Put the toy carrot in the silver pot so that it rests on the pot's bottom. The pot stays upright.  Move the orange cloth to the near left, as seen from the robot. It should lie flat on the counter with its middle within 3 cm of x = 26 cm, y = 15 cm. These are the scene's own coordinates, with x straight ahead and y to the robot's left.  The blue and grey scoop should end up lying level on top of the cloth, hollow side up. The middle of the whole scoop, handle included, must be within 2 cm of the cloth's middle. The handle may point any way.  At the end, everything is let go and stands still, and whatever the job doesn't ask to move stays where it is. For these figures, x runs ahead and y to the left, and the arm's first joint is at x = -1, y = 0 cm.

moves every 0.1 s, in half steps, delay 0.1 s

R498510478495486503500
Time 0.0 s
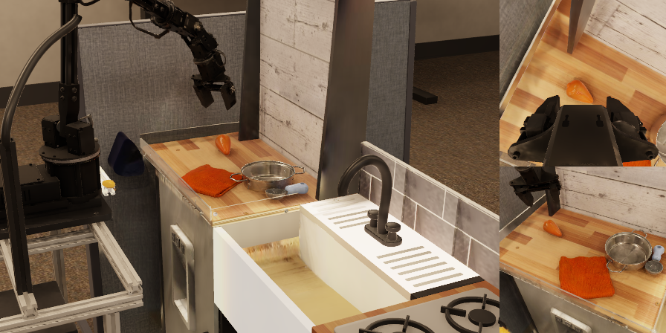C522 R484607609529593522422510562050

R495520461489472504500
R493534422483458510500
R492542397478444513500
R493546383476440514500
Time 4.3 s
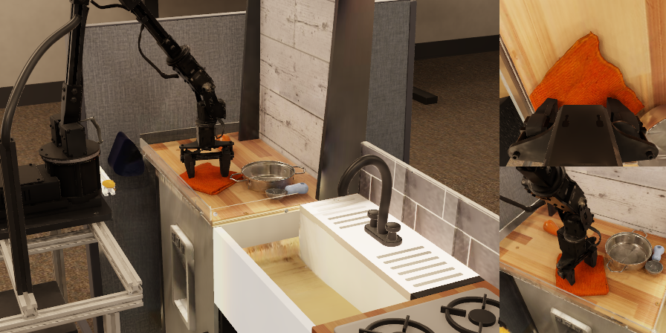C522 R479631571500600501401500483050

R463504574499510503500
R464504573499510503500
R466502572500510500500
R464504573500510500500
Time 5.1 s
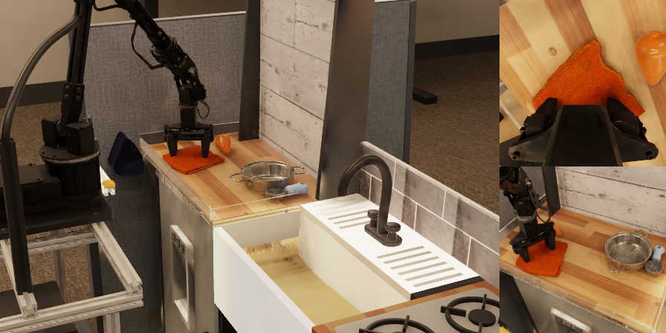C522 R469631598500600501400500504050

R475504540500504500500
R485502521
R488502512
R491502508
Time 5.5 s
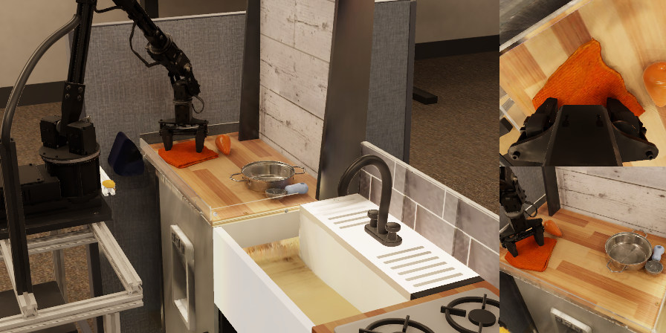C522 R466631605500600501400500508050

R491502505
R491504505
R491502505
R493502504
R497502502
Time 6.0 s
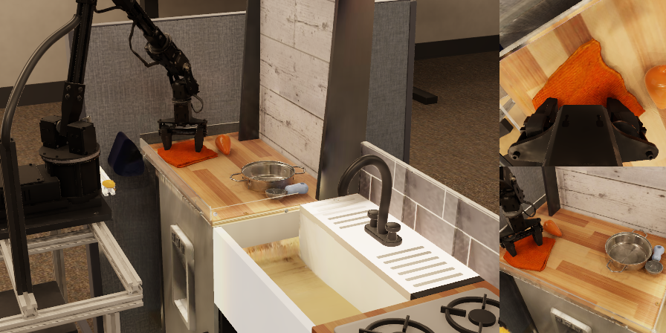C522 R465631605501600501400500507050

hold
hold
R507486500
R515472502
R532444507500494500500
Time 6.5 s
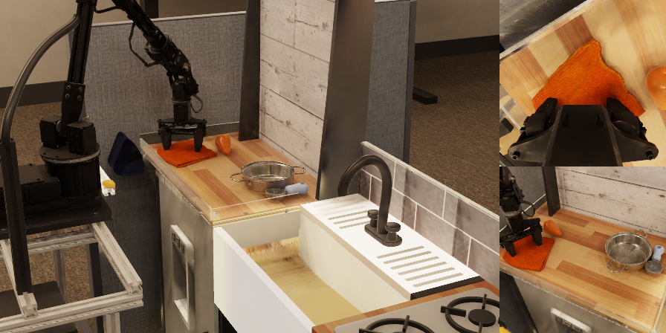C522 R465631605500600500400500507050

R549418512503488501500
R589436524506470499500
R626462527510456497500
R604496517507472496500
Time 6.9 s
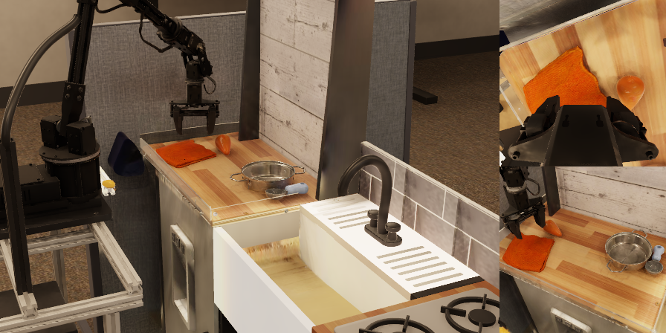C522 R474621609498600498401498486050

R565524503502494499500
R531514498
R516496500
R513486499
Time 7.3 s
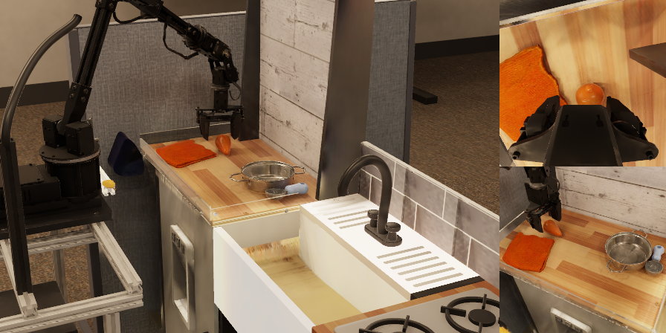C522 R483625610497600497403496478050

R515484498
R513484499
R513486499
R511488498
R504492500
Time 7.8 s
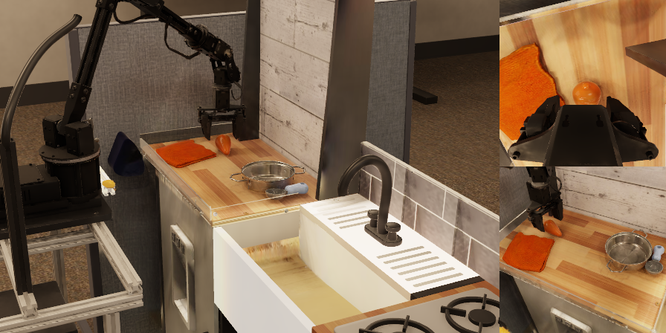C522 R484625610497600497402497478050

R503496501
R501496502
hold
R497518502500498500500
R493536504500496500500
R494538501
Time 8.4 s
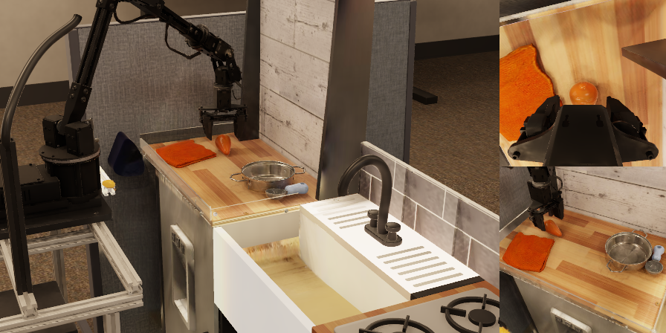C522 R486625611499600500402499478050

R492538498
R491528496497498502462
R491518496497498502462
R493512497497498502475
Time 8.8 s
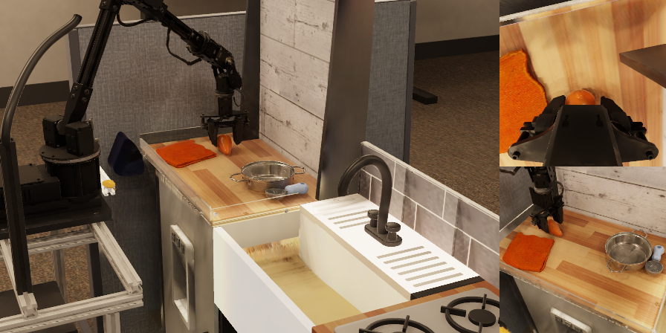C522 R486629611500600501403500478034

R492510495497498502482
R492512495497498502482
R493510497497498502482
R495510496
R495508496
R496506498
R498506497
R499504498
R499504498
R499504498
R499502498
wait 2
R499478498
R501454497
R518436468502518499490
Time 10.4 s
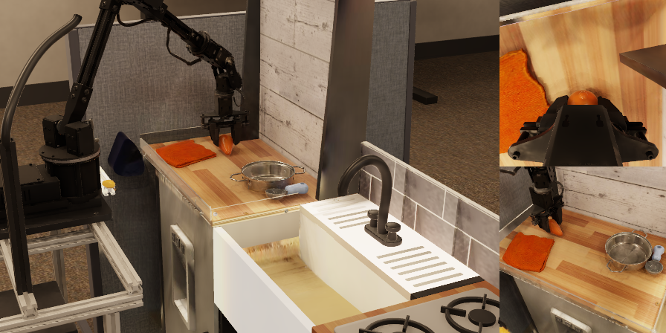C522 R486629611499600499403499477031

R538424442505536497490
R561436415506554494490
R576464389503566493490
R577480379502570496490
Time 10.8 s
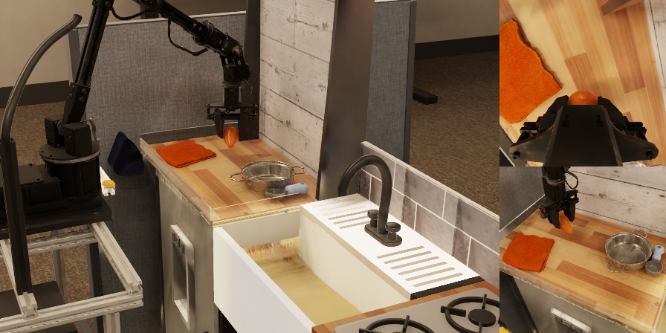C522 R489621602497600499400497494031

R574482379504568495490
R572480387503568493490
R570480391503568493490
R553488421503546493490
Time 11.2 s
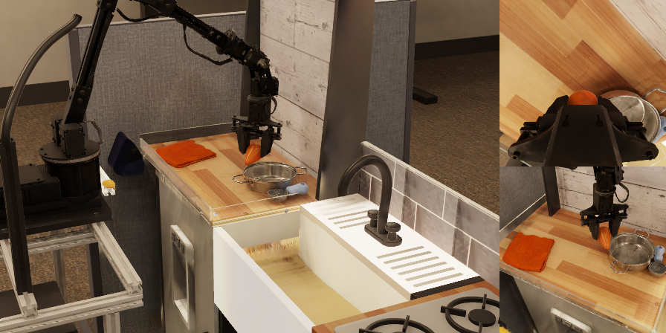C522 R502622577495600500411495545031

R538496447502526492490
R526494470500514493490
R517490490501504495490
R512490497
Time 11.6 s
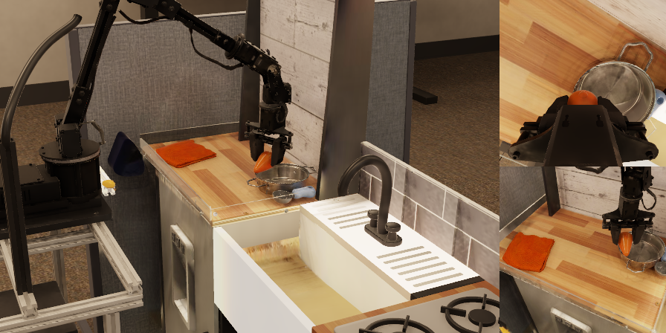C522 R507622568496600501419496558031

R512490497
R511488498
R512484497501502495490
R511486498501502495490
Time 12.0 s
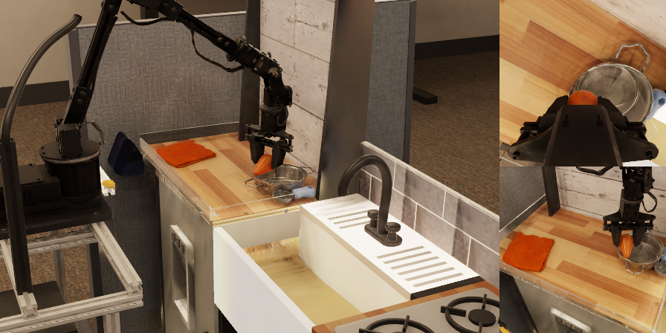C522 R507623567495600501419496559031

R507490500
R503494501
R503496501
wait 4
R508502493490500506490
R516504484481500511490
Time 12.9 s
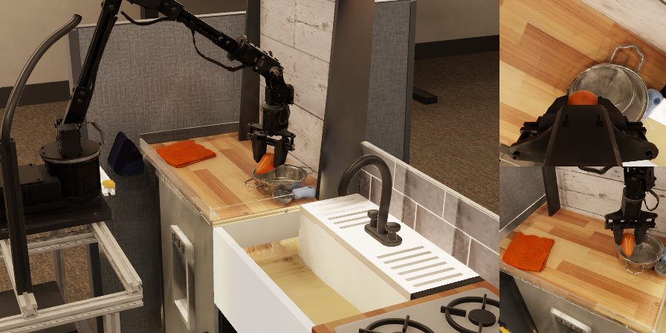C522 R509622567497600500419497559031

R520512479477500516490
R517528478476502522490
R511536487485502514490
R501544495495502508490
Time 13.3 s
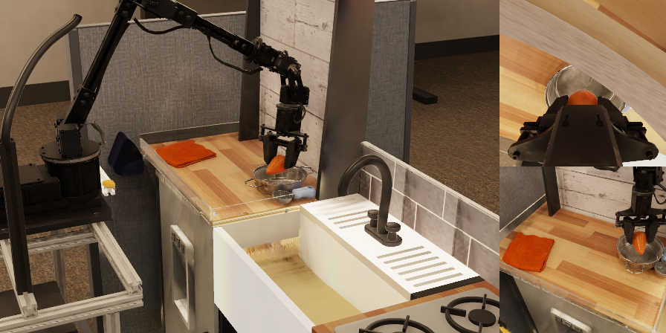C522 R513623563488598486419499559031

R496536498
R498528497
R496520498498500501514
R496512498498500501514
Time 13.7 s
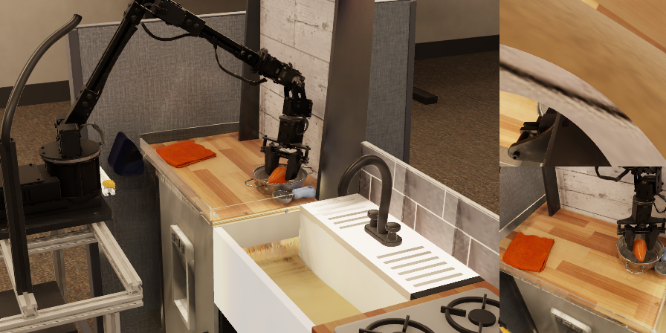C522 R513627563487598485419498559032

R497508499501502502511
R496508500
R496508500
R496508498
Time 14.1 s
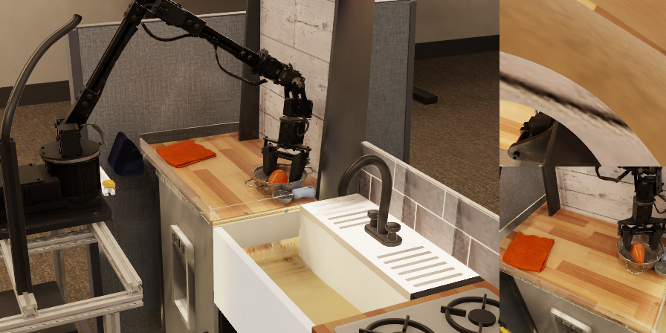C522 R514628563487598484419499559043

R497506499
R497504499
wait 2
R491500505
R486496511
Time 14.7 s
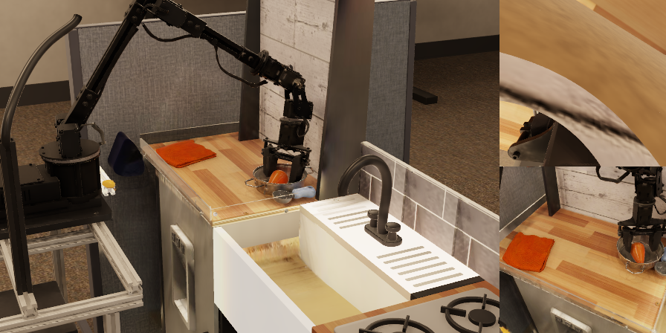C522 R513628562487598484419499559043

R480496517
R477494521
R477494523
R478492529
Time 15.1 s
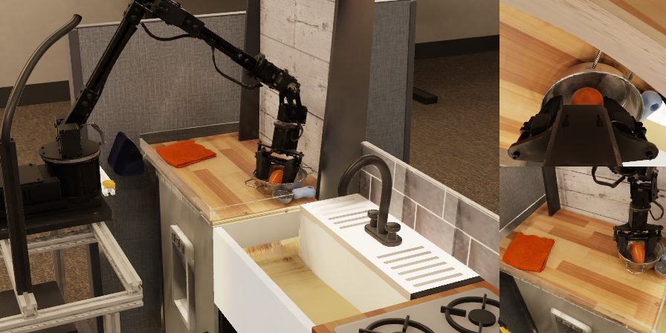C522 R510630563485597483421498561043

R477494528
R476494526
R484494519
R492494514
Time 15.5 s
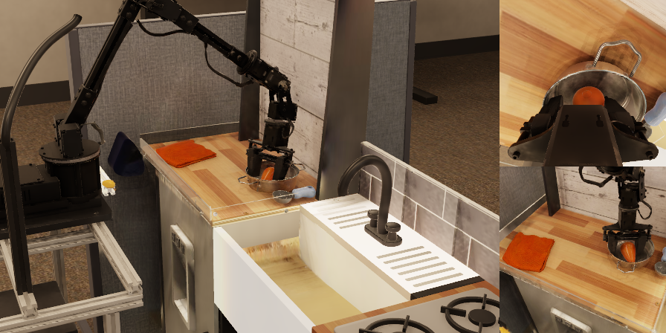C522 R506630566485597483421498561043

R498494508
R498494508
R499492510
R499494510
R499496505
R498498504
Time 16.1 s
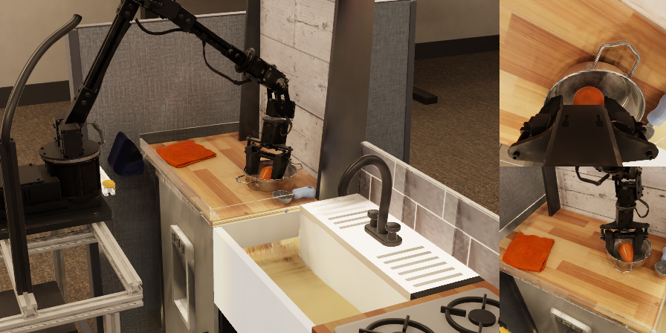C522 R506629567485598483420498560043

hold
hold
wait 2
R505474504
R510450505
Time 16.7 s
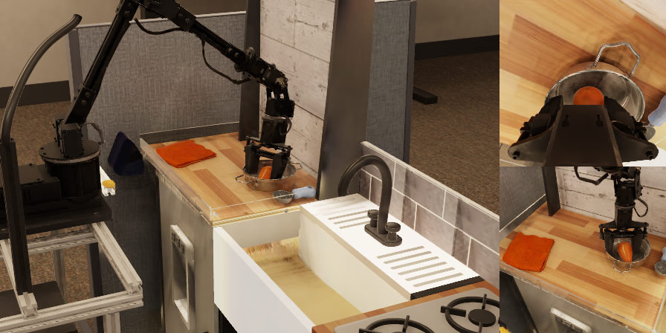C522 R505629568485598484420498560043

R513446502499524498500
R519450500500548493500
R515468493502574492500
R513482490502592492500
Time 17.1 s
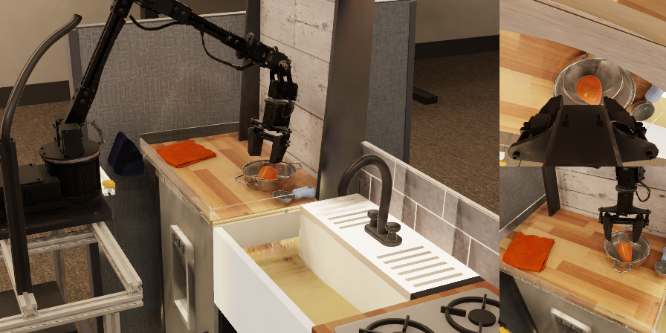C522 R506620570484598487436500577043

R513488483502600492500
R513488478503600493500
R514490480503598493500
R514492477502600492500
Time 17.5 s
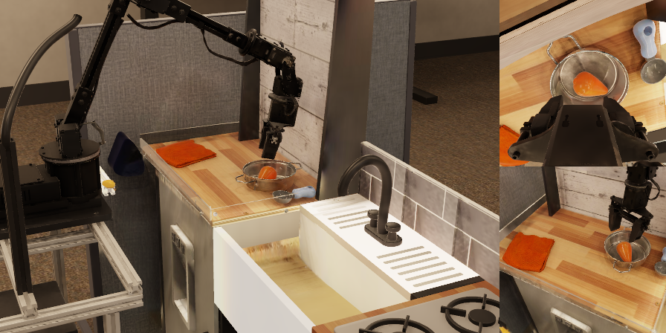C522 R508618569484599500503501600043

R513494478500600496500
R510496478498600501500
R511496479499600503494
R512498477499598503494
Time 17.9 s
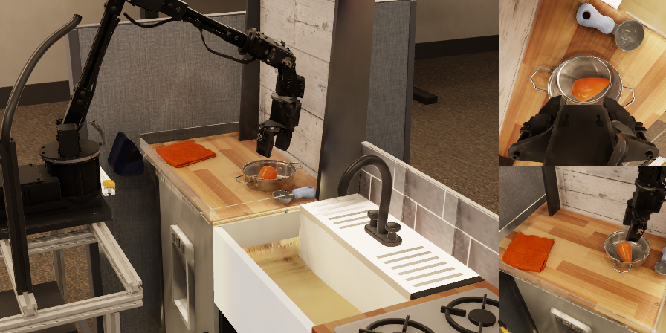C522 R510617566489599508569502572043

R513500476498598501493
R513500476498600501500
R513500476499600503495
R513500476499598503500
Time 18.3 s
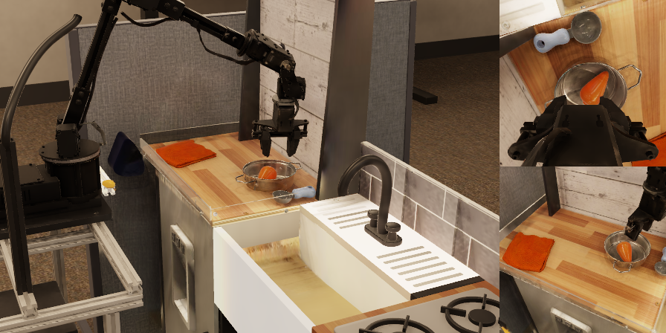C522 R512617563496599512600503507035

R523504465503598501500
R532508455508598498500
R536512448510598497500
R534520444509596499500
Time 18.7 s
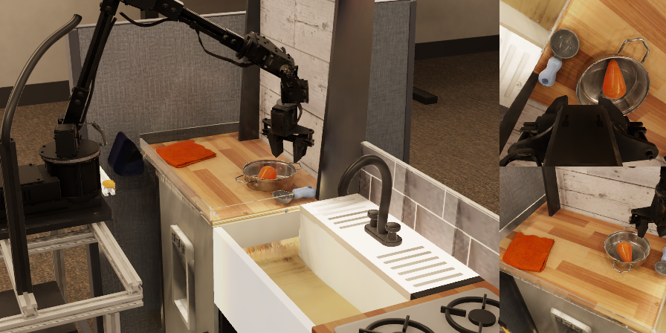C522 R517617558507599515579504439033

R528526453505562501500
R522534463502528503500
R513528476499512503500
R508514486
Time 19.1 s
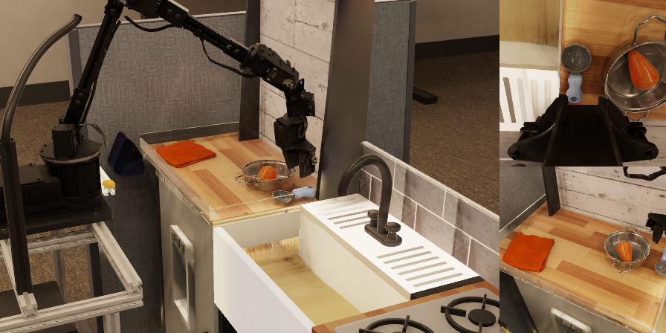C522 R521621552512598515552507415033

R507502491
R505502492
R504502491
R505502492
R503502493
R501502495
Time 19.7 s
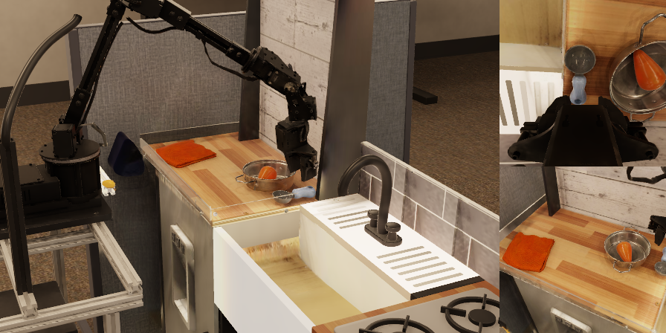C522 R521621551512598515551507414033

R501502497
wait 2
R501506502
R501510506
R501514509
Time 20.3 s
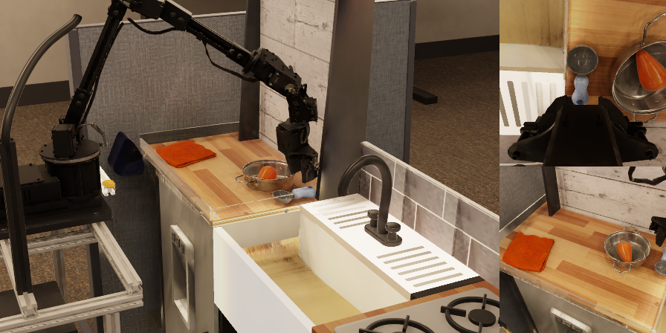C522 R522622551512598514550506414033

R502514508
R501514509
R502514508
R502514508
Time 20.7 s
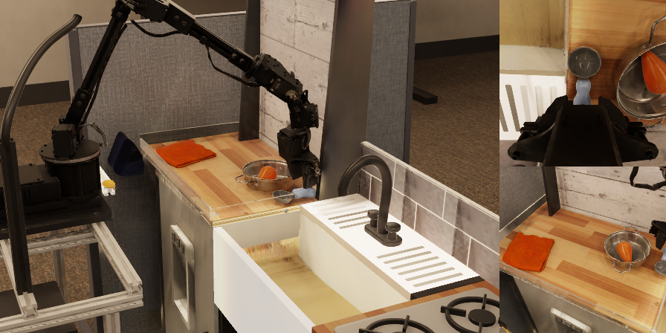C522 R522625550512598514549506413033

R501514509
R499512510
R501514509
R500516512
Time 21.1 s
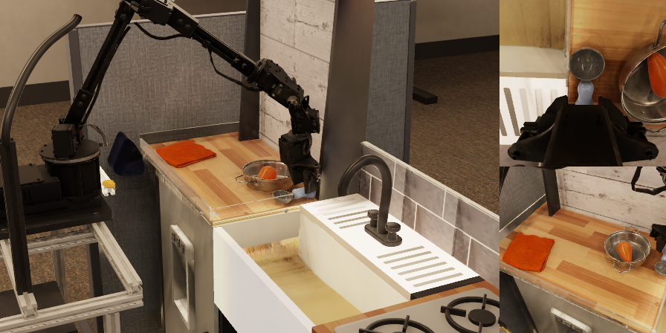C522 R523627550513598514549506413033

R500512512
R500510512
R500510512
R499508510503498501475
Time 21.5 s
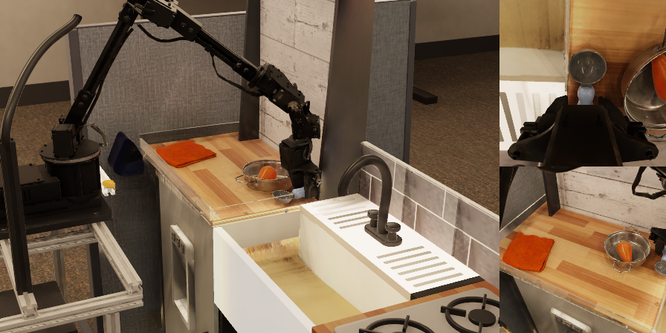C522 R523630551512598513548506413033

R498506508503498501475
R498502508500498500486
R498500508500496500487
R500500507500496500487
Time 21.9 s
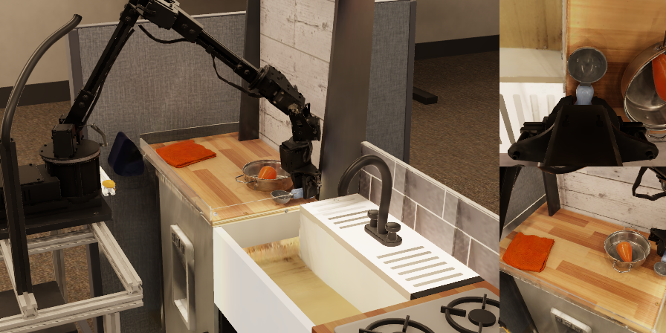C522 R523630551512598514548507412022

R498500508
R500500507
R499500505
hold
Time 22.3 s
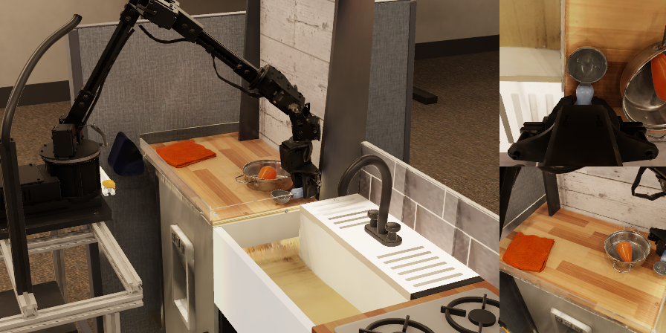C522 R523630552512598514549507413022

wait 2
R495484499
R490466499
R485440498
R481416500
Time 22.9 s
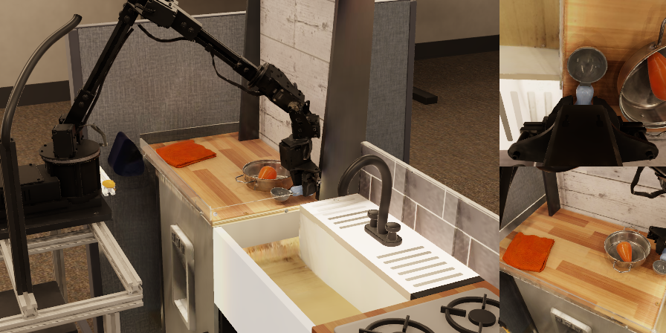C522 R523628552512598515549507413022

R452432533501480497490
R425456566499458498490
R407482590498446501490
R404492600500442500490
